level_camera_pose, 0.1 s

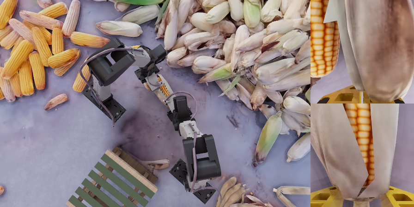R 93 1154 88, -8 94 33, 84 -12 53, 36. L -47 1145 241, 5 98 -20, -84 -6 -53, 0. Camera 1186, -1 99 10, 100 1 0
R523788272492594533584488553036 L488786310505598480416494447000

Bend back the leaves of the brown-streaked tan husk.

R517787269491593535584489553000 L481785305505598481416494447014
